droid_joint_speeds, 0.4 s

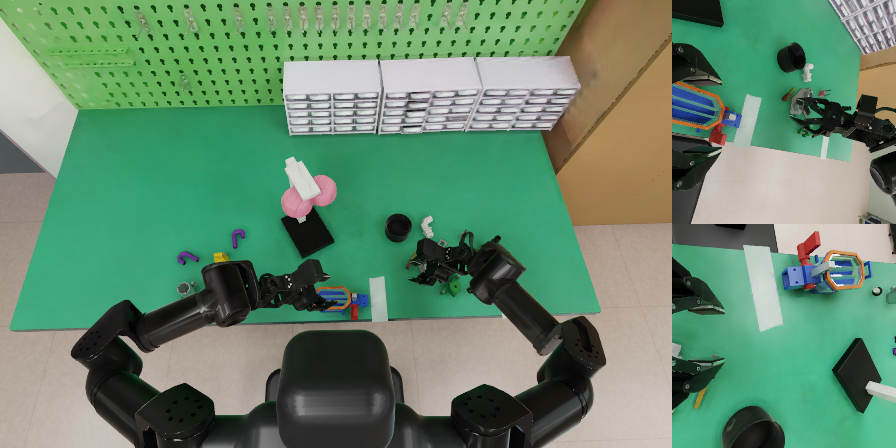R joints -39 -58 64 -88 -24 15 49, 458 -240 68, 12 58 -81, 98 -19 1, 46. L joints -43 55 -62 -131 60 49 -5, 359 13 193, 23 -71 -67, -95 -31 0, 64. Camera 28 -7 1248, 45 0 -89, 0 -100 0

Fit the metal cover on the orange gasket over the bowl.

[-0.07, 0.02, -0.05, 0.22, -0.02, 0.09, 0.03, 0.52, 0.10, -0.22, 0.37, -0.19, 0.66, 0.35, 0.81, 0.52]
